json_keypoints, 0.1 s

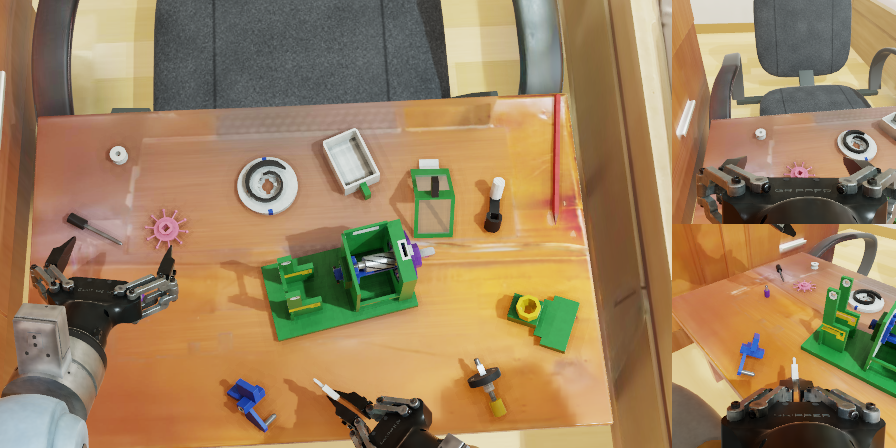R 242 -8 49, 53 59 -61, 74 -67 0, 7. L 408 210 131, 79 -13 -60, -15 -99 2, 104. Camera 102 -2 1099, 31 -2 -95, -5 -100 0
{"right": {"points": [178.0, -79.2, 121.9, 232.0, 0.7, 49.2, 251.9, -17.4, 49.1]}, "left": {"points": [313.7, 225.4, 202.8, 398.9, 148.4, 131.9, 417.6, 270.6, 129.5]}}

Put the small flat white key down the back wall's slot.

{"right": {"points": [186.2, -88.4, 146.2, 238.8, -12.3, 69.1, 254.8, -24.1, 71.0]}}
